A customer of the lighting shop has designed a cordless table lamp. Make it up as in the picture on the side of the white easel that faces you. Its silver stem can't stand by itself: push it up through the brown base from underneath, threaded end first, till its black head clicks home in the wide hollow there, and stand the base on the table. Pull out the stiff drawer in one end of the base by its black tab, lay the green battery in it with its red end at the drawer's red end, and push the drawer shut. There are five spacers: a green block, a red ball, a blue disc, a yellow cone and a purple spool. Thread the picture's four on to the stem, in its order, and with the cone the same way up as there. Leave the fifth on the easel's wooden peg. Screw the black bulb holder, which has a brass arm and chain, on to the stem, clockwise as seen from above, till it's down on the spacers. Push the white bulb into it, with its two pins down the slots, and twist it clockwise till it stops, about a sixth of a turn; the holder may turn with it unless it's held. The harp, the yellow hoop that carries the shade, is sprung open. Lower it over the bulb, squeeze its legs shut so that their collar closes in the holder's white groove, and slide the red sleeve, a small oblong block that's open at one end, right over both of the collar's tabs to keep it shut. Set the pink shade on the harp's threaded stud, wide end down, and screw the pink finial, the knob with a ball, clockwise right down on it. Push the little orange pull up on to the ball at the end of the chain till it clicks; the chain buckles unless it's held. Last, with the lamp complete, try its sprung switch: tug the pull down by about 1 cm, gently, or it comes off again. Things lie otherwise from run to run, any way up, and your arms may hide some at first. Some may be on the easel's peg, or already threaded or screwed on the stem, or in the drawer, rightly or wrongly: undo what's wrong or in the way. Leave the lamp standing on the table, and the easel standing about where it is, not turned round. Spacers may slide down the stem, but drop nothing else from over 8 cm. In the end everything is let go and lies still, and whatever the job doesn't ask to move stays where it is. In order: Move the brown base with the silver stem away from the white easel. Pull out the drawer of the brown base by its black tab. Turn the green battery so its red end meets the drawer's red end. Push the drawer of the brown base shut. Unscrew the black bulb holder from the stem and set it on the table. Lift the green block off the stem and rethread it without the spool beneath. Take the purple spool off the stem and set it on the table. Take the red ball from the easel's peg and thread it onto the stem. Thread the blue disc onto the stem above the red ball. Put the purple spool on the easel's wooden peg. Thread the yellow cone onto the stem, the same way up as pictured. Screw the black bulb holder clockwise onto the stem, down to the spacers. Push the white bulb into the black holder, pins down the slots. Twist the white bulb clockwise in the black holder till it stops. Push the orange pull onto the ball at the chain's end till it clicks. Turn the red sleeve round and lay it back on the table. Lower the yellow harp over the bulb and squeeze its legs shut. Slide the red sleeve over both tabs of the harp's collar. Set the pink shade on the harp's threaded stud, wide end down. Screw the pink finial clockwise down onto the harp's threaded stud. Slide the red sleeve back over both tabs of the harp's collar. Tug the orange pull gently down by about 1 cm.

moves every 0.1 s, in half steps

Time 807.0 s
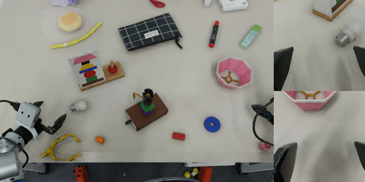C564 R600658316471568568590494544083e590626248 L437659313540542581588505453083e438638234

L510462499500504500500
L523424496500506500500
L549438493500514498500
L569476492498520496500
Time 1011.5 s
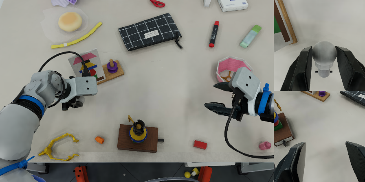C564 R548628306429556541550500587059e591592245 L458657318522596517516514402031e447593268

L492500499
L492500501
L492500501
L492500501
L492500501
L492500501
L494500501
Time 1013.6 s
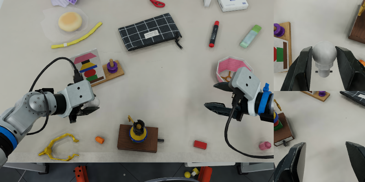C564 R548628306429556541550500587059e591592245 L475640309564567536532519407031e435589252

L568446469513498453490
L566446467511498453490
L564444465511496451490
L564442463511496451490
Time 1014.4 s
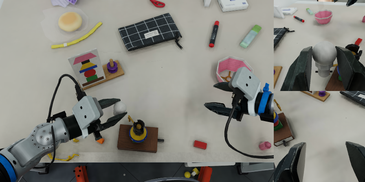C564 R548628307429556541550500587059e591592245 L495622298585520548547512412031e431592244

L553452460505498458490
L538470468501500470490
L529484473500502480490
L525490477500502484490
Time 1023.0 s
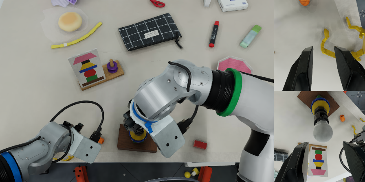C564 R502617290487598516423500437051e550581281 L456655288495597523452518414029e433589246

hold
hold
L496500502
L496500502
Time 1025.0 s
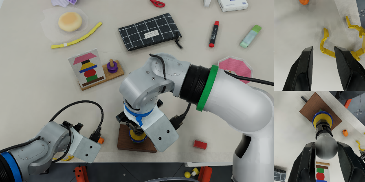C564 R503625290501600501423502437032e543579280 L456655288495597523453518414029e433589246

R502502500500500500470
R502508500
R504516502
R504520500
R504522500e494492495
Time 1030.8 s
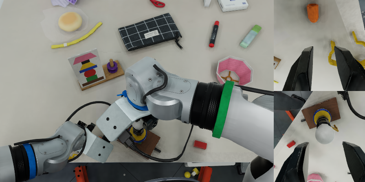C564 R504617289497600497435500576050e544566268 L464657289494597523451517414029e437590254

R513482509485508523500 L567520495
R515492510485508523500 L563520495
R513504506481510524500 L532508498
R514512504477510528500 L508500501502494498500
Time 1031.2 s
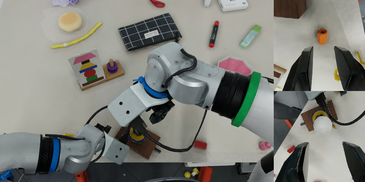C564 R508616292482598489441498581050e551568270 L473660288494597523452517414029e443592263

R513520507474514533470
R507524507476512536470
R501528508478512536482
R499528508478510538500
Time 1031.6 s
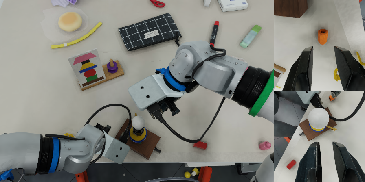C564 R510621295461590479450498587021e561575274 L473660288494597523453517413029e443592263

R499528510480510538500
R497528510480512540500
R497526510481512540500
R495526510483512542500
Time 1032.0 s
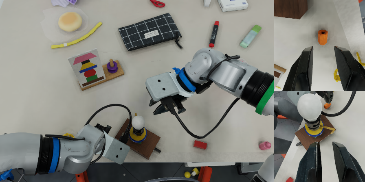C564 R512628298440576474459499591021e568584276 L473660288494597523453517413029e443592263

R497524510485512543500
R497524510487514545500 Le504490500
R497522510489514545500 Le506488501
R495520510489516545500
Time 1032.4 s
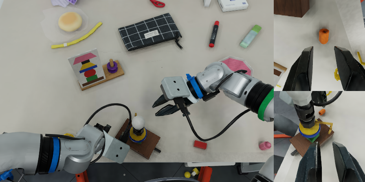C564 R514637300422558475469500595021e574593276 L473660288495597523454518413029e443591263

R491504507495510532500 L498502498
R491498505497510530500
R493500505497510530500
R496506504495510532500
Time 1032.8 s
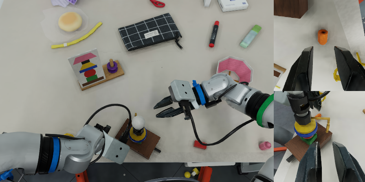C564 R515641301413544479477501597021e576599276 L473660288495597523454518413029e443591263

R492494503499506524500
R490490503500504520500
R490492501500506520500
R492498501498508522500e509532495
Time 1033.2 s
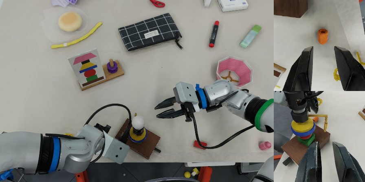C564 R516643301408536483481500598021e577604276 L473660288494597523453518413029e443590263

R492498501498508522500
R494496503500506522500
R492490503502504516500
R490486501501502512500
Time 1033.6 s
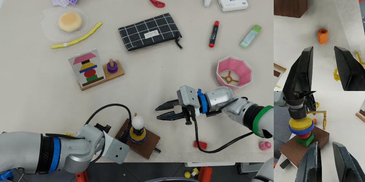C564 R516646301405529486485500599021e578608275 L473660288494597523453518413029e443590263

R490482501501500508500
R490484499499498508500
R490484499499498508500
R490484499499500508500
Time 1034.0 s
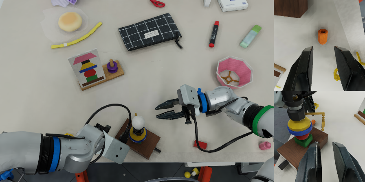C564 R516645302405528487486500599021e578608275 L473660288494597523453518413029e443590263

R490486497499500506500
R490486497499500506500
R492486497499498506500
R492486497499498506500
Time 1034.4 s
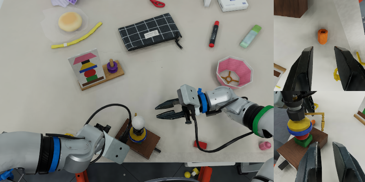C564 R516645302405528487486500599021e578608275 L473660288494597523453518413029e443591263

R492486497499498506500
R490486497499498506500
R490486497499500506500
R490486497499500506500
R490486497499498506500
R492486497499498506500
R492488497499498506500
R490486497499498506500
R490486497499498506500
R490486497499498506500
R490486499499500506500
R490488499499500506500
R492488499
R492490497
R494490497
R494490497
R494490497 L500524504
R494490497 L497548510500504500500
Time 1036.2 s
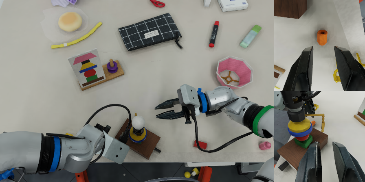C564 R515645302405528487486500599021e578608275 L473662288494597522453517413029e443592264

R494490497 L494552513
R494490497 L494540515
R494490499 L497522512
R494490499 L499510506
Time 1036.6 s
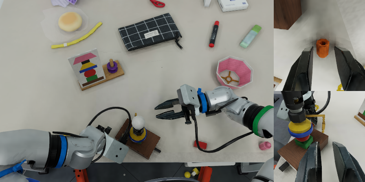C564 R515644301405527487486500599021e578608275 L472669289494597522452517414029e444596266

R496492500 L500502504502500498471
R496494500 L502502500500500498471
R496494500 L500502500500500500485
R496494500 L500502500500500500485
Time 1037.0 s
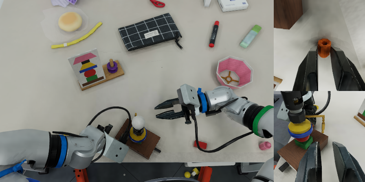C564 R515644302405527487486500599021e578608275 L472669290495597522452517414016e444595266

R496494500 L500502500500500500485
R496494500 L494478499
R496496498 L488456499
R496498498 L484438496
L487440491
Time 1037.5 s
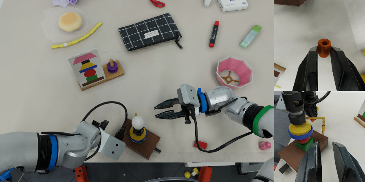C564 R515644301404526486486500599021e578608275 L470660291494597524453518414016e442591262

L491464491
L497488494
L501502494
hold
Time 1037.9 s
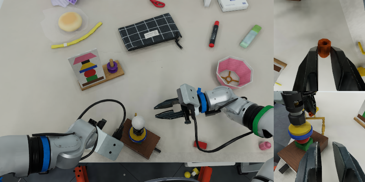C564 R515644301404526486486500599021e578608275 L470657289495597522452517414016e440588259

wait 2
R476506497 L511506495494496485490
R452512495 L521510492487492472490
R460512494 L532516487480490462490
R484506496 L536516488480488460490
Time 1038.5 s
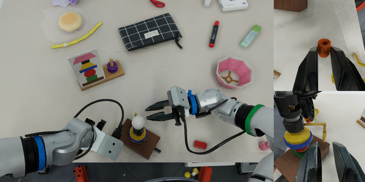C564 R509645301404525486486500599021e575610277 L472660287508599514459516410016e438590257

L534516484478488459490
L534512484479488457490
L532508485481488458490
L532502485481488458490
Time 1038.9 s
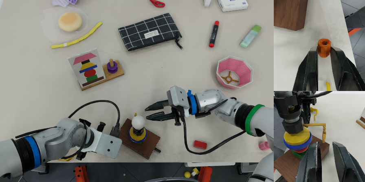C564 R508645301404525487486500599021e575609277 L477663283530595501469511406016e436594255

L534494488482486458490
L533486490483486456490
L534472498485486456490
L534460504487486454490
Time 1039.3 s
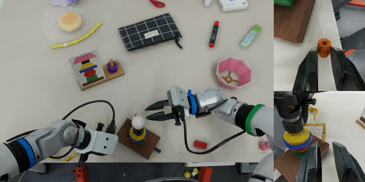C564 R509645301404525487486500599021e576609277 L482662281552585495479507402016e434597253

L537452514489486455490
L536448524491484453490
L529456533491484453490
L522466537493482453490
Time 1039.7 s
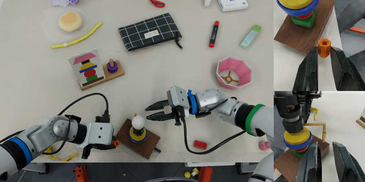C564 R509645301404525487486500599021e576609277 L487656284572569495490504401016e434599253

L517474546495482453490
L514476554497480453490
L518480558501480456490
L516480556502482462490
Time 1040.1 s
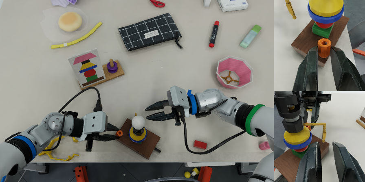C564 R509645301404525487486500599021e576609277 L490654291587549501501501400016e435606256

L515482548503486468490
L506482535504490478490
L507486527504490482490
L510486523504492484490
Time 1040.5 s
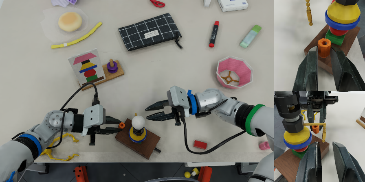C564 R509645301404525487486500599021e576609277 L492654296592539506506501400016e436610258

L514490522502492482490
L512488523502492482490
L510488523502492482490
L510488523504492484490
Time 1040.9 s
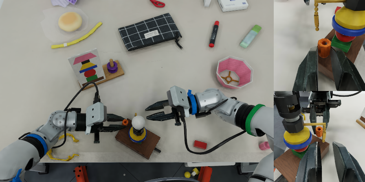C564 R509645301404525487486500599021e576609277 L494654298595531508509500400016e438614259

L508488519504492486490
L504490515503494492490
L501490510503496494490
L499490508
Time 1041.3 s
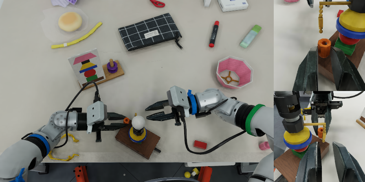C564 R509645301404525487486500599021e576609277 L495653299595528510511500401016e439615260

L499490508
L501490506
L501490506
L501492506
L499492506
L499492506
L499492506
L499492506
L499492506
L499490506
L499490506
L499492506
L499492508
L499492506
L499492506
L499490506
L499492506
L499490506
L499492506
L499492506
L499492506
L499492506
R486504498 L501496506
R476508497 L503500506
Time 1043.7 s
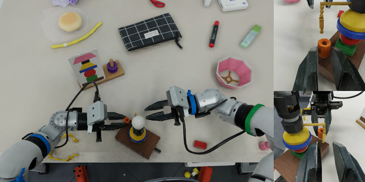C564 R508645301404525487486500599021e575609277 L495654300596528510511500401016e439616260

R472510495 L505502507
R476508495500498502500 L503502506
R482506496 L501500506
R482506498 L503502506
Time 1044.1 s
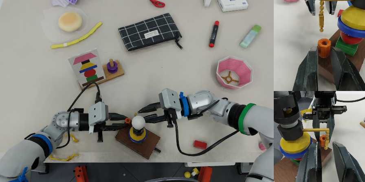C564 R503646299404525485485500599021e573611279 L496655300596527510510500401016e440617260

R486506500 L506504505
R484506498 L506506505
R486506500 L504504504
R490504499 L503500506
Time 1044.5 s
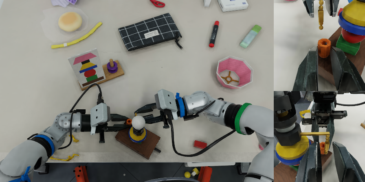C564 R501647299404524485485500599021e572611280 L497657299596527510510500401016e440618260

R496504500 L501498506
R500502502500502500479 L499496506
R500502502500500500479 L500494504
R500502500500500500492 L500494504
